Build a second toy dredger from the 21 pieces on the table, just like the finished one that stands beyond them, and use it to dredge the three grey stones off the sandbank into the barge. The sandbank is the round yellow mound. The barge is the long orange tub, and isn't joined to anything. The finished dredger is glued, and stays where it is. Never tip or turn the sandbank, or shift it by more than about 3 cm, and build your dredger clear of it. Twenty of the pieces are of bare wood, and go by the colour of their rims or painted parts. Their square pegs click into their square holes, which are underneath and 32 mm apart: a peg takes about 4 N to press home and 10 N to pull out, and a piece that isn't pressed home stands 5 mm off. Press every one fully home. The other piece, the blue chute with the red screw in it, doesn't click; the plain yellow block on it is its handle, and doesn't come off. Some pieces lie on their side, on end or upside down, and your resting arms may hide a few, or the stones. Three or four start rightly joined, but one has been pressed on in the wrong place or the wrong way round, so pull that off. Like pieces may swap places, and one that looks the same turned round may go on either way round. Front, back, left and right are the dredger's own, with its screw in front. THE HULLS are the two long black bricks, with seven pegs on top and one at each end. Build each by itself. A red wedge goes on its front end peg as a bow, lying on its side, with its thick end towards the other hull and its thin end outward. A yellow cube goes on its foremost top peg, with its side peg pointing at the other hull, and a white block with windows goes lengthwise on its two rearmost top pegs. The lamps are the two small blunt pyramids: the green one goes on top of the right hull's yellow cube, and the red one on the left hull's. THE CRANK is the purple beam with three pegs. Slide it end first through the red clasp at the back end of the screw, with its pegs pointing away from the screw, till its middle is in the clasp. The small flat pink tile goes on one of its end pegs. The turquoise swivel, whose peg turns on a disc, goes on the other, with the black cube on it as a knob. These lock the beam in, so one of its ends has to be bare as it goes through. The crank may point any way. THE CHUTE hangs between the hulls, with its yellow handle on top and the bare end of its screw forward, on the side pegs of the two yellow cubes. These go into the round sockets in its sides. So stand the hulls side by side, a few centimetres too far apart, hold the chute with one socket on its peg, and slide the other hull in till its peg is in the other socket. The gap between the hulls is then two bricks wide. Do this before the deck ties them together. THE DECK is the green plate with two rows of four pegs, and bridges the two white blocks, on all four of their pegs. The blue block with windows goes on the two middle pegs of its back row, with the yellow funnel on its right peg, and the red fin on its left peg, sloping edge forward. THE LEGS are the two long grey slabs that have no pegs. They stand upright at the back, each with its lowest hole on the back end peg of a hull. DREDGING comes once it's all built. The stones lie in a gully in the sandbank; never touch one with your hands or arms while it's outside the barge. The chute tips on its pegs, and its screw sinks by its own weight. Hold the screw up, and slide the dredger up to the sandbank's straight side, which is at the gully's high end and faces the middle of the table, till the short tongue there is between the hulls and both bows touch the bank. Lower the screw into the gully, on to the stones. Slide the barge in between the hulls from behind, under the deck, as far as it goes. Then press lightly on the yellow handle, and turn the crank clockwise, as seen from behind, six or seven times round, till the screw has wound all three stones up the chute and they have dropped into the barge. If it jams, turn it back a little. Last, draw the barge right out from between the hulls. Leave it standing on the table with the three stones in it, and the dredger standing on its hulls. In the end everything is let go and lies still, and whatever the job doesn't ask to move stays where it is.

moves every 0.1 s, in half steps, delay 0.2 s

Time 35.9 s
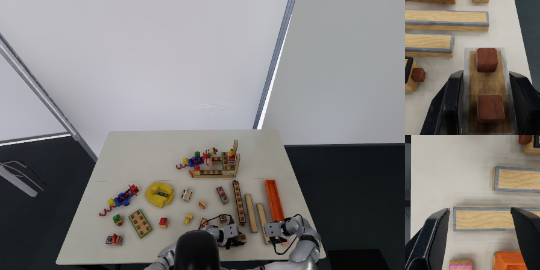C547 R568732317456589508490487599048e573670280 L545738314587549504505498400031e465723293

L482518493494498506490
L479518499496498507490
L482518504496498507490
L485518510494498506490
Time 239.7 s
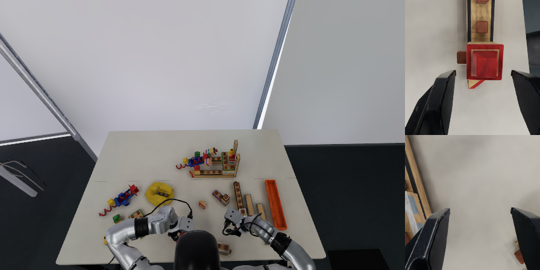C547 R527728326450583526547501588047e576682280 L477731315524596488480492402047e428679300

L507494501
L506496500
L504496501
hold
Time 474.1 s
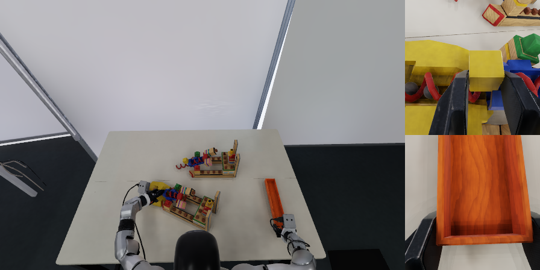C547 R593746333502573568600499499052e576678277 L447733371558545568580455461024e429703295

R472458514487430490490 L503512494
R472472512487424490490 L506510494
R470488504491420494490 L506510494
R467496499496418499490 L504510496
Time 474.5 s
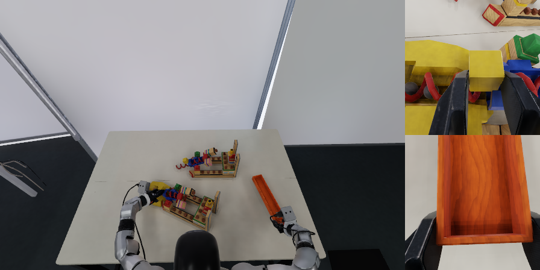C547 R588738336482577562595498530052e575675277 L447733371558545568580455461024e429703295

R464502479501418504490 L503512494
R464506465504420507490 L503512494
R464512428509434508490 L506510494
R465516404510446510490 L506510494
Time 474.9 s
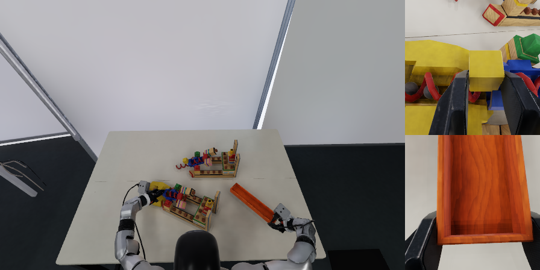C547 R580739335452577542568502573052e575683282 L447733371558545568580455461024e429703295

R462512401510466510490 L506510494
R457510418516480510490 L504510496
R460510447513494507490 L503510494
R459516468510498507490 L504510496
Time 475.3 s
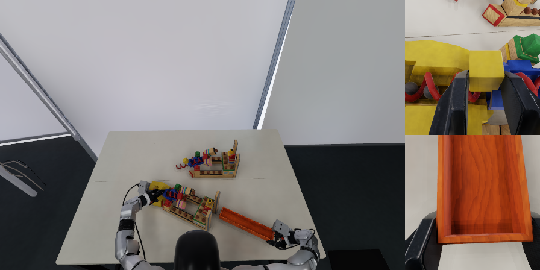C547 R574743319438574527544505589052e576687279 L447733371558545568580455461024e429703295

R474510489506500503490 L506510494
R491506489 L506510494
R501502493 L506510494
R504500493 L503510494
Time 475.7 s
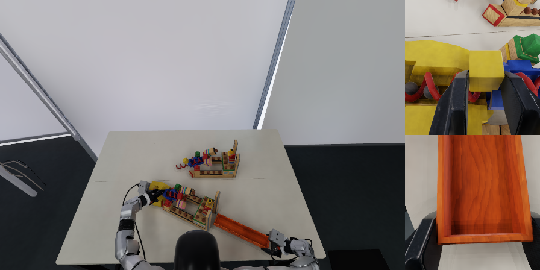C547 R568745313434569530542500591052e577685276 L447733371558545568580455461024e429703295

R504500493 L503510494
R504500493 L503510494
R503500494 L506510494
L504510496
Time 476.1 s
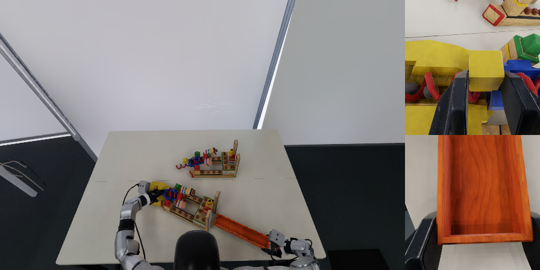C547 R568745312435570530542500591052e577685276 L447733371558545568580455461024e429703295

L503510494
L503512494
L506510494
L504510496
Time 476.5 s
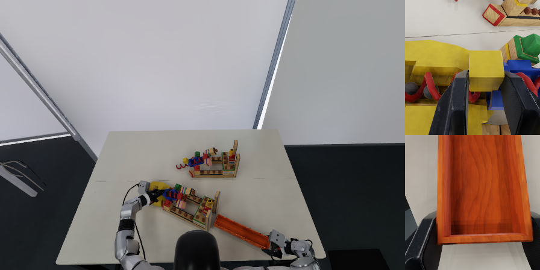C547 R568745312435570530542501591052e577684276 L447733371558545568580455461024e429703295

L506510494
R499504504497502497490 L506510494
R499506507496506496490 L506510494
R487508510496504496490 L503512494
R475508512 L503510494
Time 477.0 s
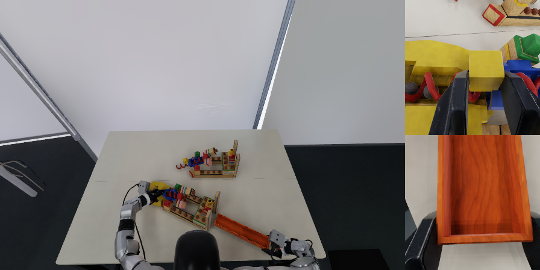C547 R568745312436570530543501590052e577684276 L447733371558545568580455461024e429703295

R453506519497498497490 L503510494
R442506525 L503510494
R432504529 L503510494
R428504530 L504510496
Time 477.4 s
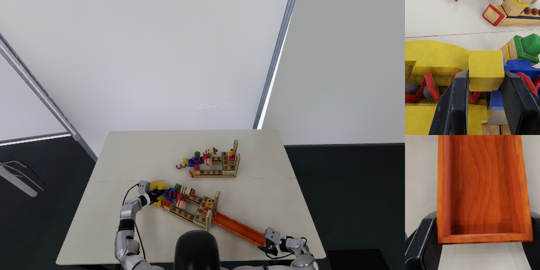C547 R564746315438572531545501589052e576682276 L447733371558545568580455461024e429703295

R428502533 L504510496
R425500536 L504510496
R425500536 L506510494
R421500535 L506510494
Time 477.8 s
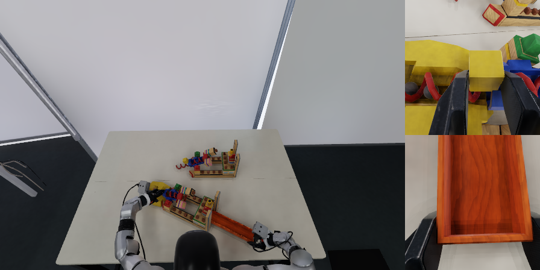C547 R552747320439573530546502589052e576680278 L447733371558545568580455461024e429703295

R423500536 L506510494
R421498537 L503510494
R423496539 L504510496
R423494539 L503510494
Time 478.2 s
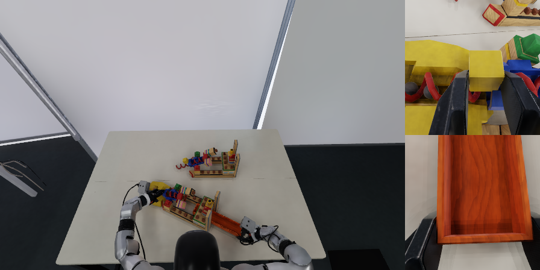C547 R540748326439573530546502589052e576682281 L447733371558545568580455461024e429703295

R448494527 L506510494
R452496523 L506510494
R454494524 L504510496
R451494524 L503510494
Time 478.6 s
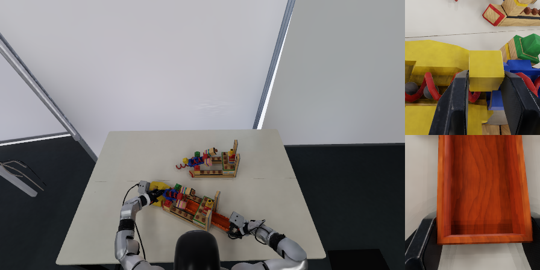C547 R530748331439574529545502589052e574686285 L447733371558545568580455461024e429703295

R458494520 L503510494
R462494519 L506510494
R466494517 L503510494
R472496514 L504510496
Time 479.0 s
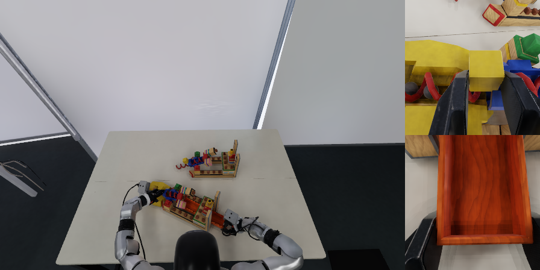C547 R524748334439574529545502589052e573689289 L447733371558545568580455461024e429703295

R477494511 L504510496
R477494511 L506510494
R476496513 L506510494
R475496514 L506510494
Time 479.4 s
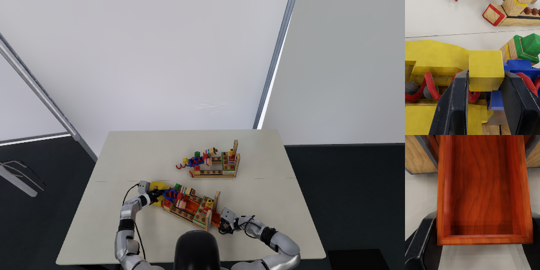C547 R521749336439574529545502589052e572691291 L447733371558545568580455461024e429703295

R476496513 L503510494
R483496509 L503510494
R487494507 L504510496
R489494506 L506510494
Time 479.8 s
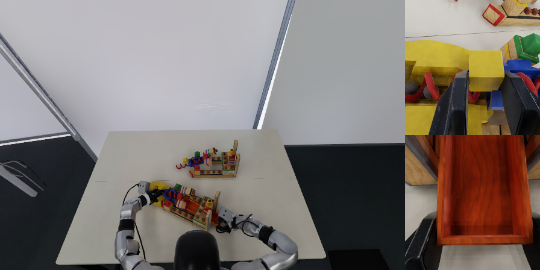C547 R518749337439573529544501590052e571692292 L447733371558545568580455461024e429703295

R489494506 L506510494
R490494504 L506510494
R490494504 L503512494
R493494504 L503512494
R493496504 L503510494
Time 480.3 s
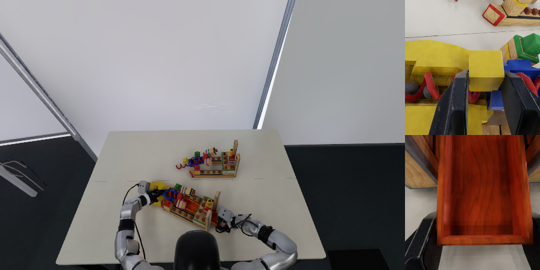C547 R518749337439573529545501590052e571692293 L447733371558545568580455461024e429703295

R493496504 L504510496
R496496504 L504510496
R496496504 L506510494
R494496503 L506510494
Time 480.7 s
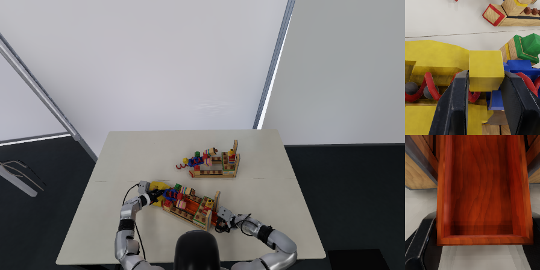C547 R517749337439574529544502590052e570692293 L447733371558545568580455461024e429703295

R494496503 L506510494
R497496503 L503510494
L503510494
L503510494
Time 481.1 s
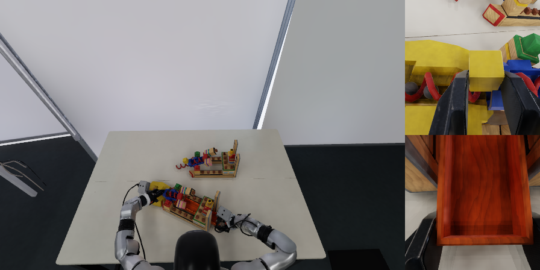C547 R517749337439573529545501590052e570692293 L447733371558545568580455461024e429703295

L504510496
R501496501 L506510494
L506510494
R497498503 L506510494
R492500503 L503510494
R492502503499500499518 L503510494
R494502503500500500518 L503512494
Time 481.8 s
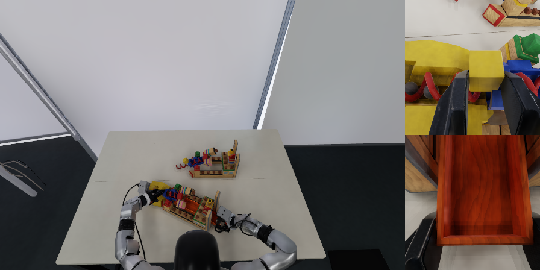C547 R517748337439573529544501590052e570692293 L447733371558545568580455461024e429703295

R499502501499500499512 L503510494
R506506497 L506510494
R504506496 L506510494
R504506496 L504510496
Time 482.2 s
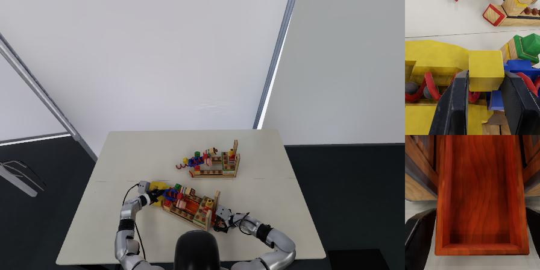C547 R515747338438573530544500590068e570693294 L447733371558545568580455461024e429703295

R503506497 L503510494
R515490490 L506510494
R528472483 L506508494
R544444473 L503510494
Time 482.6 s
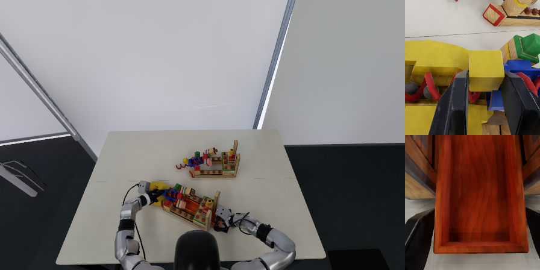C547 R516748338439574530544500590068e570691293 L447733371558545568580455461024e429703295

R544426467497496506500 L503510494
R538400473496496510492 L503510494
R522382480494494514492 L504510496
R507370493494496514495 L504510496
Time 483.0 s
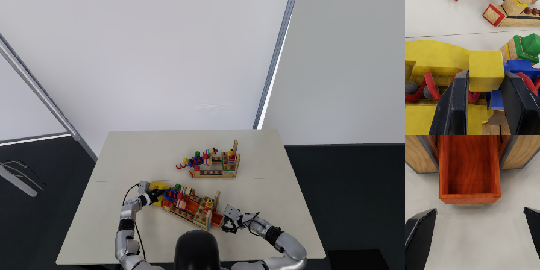C547 R526738335441575530545499589067e574683287 L447733371558545568580455461024e429703295

R499368504496498513500 L506510494
R486374517499502507500 L506510494
R482380527503508503500 L506508494
R471398541513514496500 L503510494
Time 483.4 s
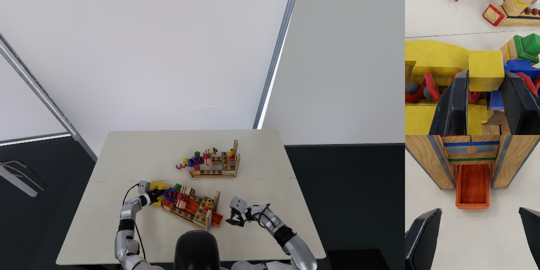C547 R527715335435571528542502591061e574673281 L447733371558545568580455461024e429703295

R462414550517520491500 L503510494
R451440556520522483500 L503510494
R444460557518522476500 L503510494
R434492550511514469500 L503510494
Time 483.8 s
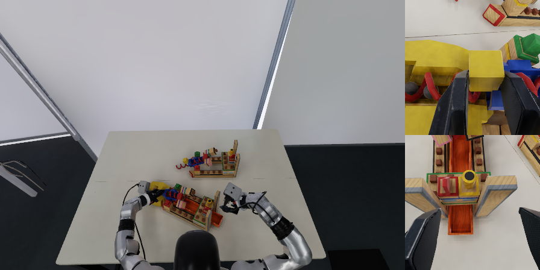C547 R519696343439569539546491588061e570672290 L447733371558545568580455461024e429703295

R430512546505508463500 L503510494
R428542539493500459500 L506510494
R428558536487496456500 L506510494
R442570536484494459500e393472535 L504510496
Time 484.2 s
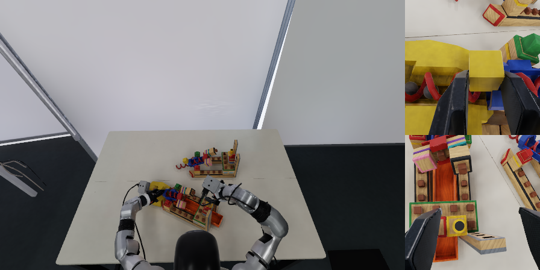C547 R503693350452575545544476587061e556670307 L447733371558545568580455461024e429703295

R458574534486494463500e404480521 L503510494
R476568536488498475500 L503510494
R485560533493498482500 L506510494
R499530527499502490500 L504510496
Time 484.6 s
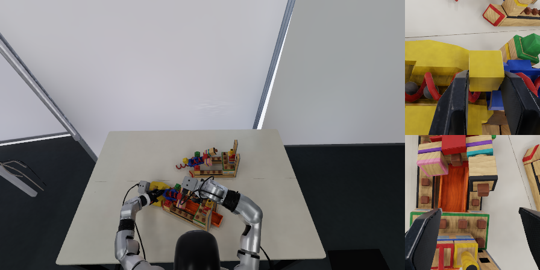C547 R489705353467588533531477592061e538666314 L447733371558545568580455461024e429703295

R504510518503502494500 L506510494
R509500511 L506510494
R504500507 L506508494
R504500507 L503510494
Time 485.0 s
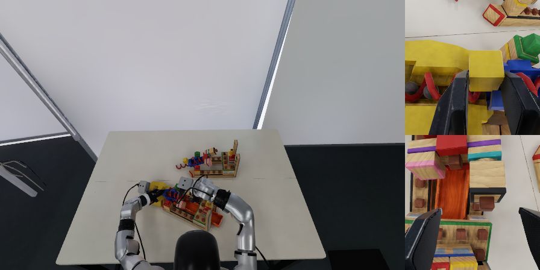C547 R487711356471591530529479593061e532668315 L447733371558545568580455461024e429703295

R504500507 L503510494
R504498504 L503510494
R503498503 L504510496
L503510494
L504510496
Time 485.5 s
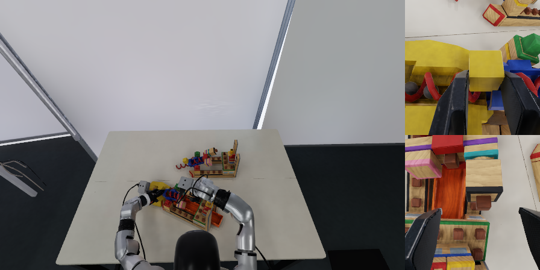C547 R488711356472591531530477593061e531668315 L447733371558545568580455461024e429703295

L506510494
L506510494
L506508494
L503510494
L503510494
L503510494
R492512509499500501500 L503512494
R486524514499502504500 L501514493
R486526517 L503514494
R492526514 L501514493
R492522511 L503516491
R492522509 L503516491494500500490
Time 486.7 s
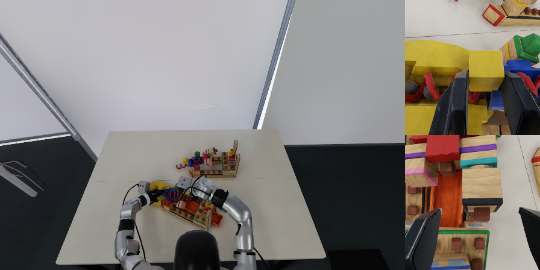C547 R486714358471591531530478593061e530670316 L447733371558545568580455461024e429703295

R494522506 L501516493
R496516504 L501516493493500501490
R496516504 L499520493493500501490
R496518504 L500520492493500501490
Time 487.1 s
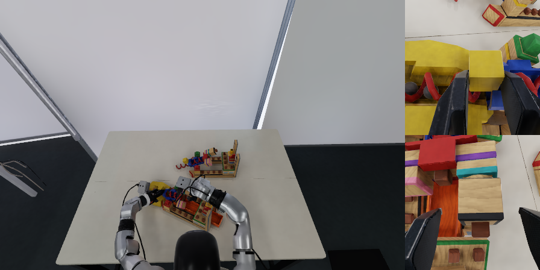C547 R484717360471590531531478593061e528672316 L447733371558545568580455461024e429703295

R496520504 L500520492493500501490
R497514503497500500460 L500520492493500501490
R499508501499500501460 L500520492493500501490
R500506500497500500473 L500520492493500501490
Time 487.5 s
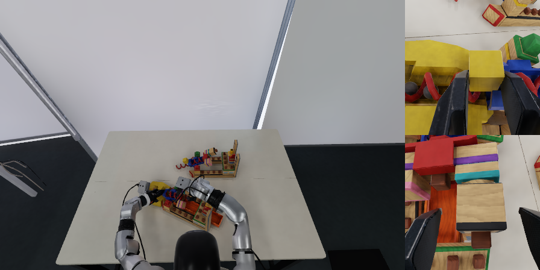C547 R484719361471590531531478592054e527673317 L447733371558545568580455461024e429703295

R499506499500500500489 L500520492493500501490
R500506500500500500489 L500520492493500501490
R499506499500500500489 L500520492493500501490
R499506499 L500518492493500501490
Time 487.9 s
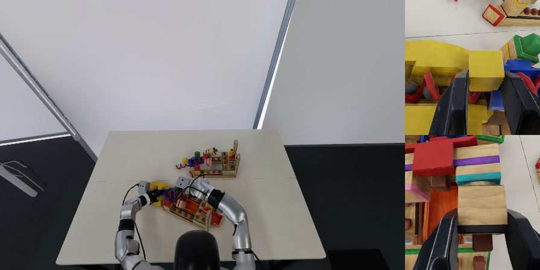C547 R483719361471590531531478593031e526673317 L447733371558545568580455461024e429703295

R500504497 L500518492493500501490
R500504497 L500520492493500501490
R500504497 L500520492493500501490
L500518492493500501490
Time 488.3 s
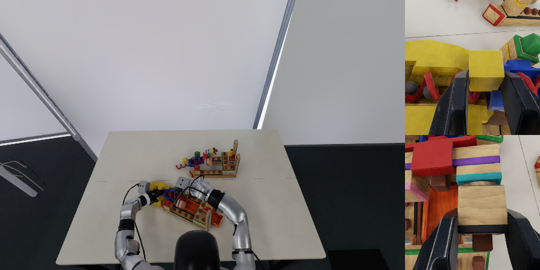C547 R484719361471590532531478592031e527673317 L447733371558545568580455461024e429703295

L500518492493500501490
L500518492494500500490
L500518492494500500490
L500518492494500500490
L500518492494500500490
L500518492494500500490
L500518492494500500490
L500518492494500500490
R504506501 L500518492494500500490
R507512504 L500518492493500501490
R511522500 L500518492493500501490
R513530496 L500518492493500501490
R511536483 L500518492494500500490
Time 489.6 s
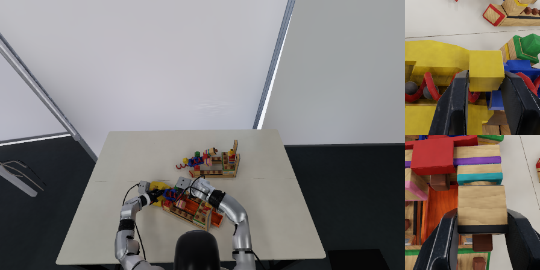C547 R484721361470590531531479593031e528674317 L447733371558545568580455461024e429703295

R507534476 L499518490494500500490
R497526463 L499518490494500500490
R491522452 L499518490493500501490
R481506451 L499518490493500501490
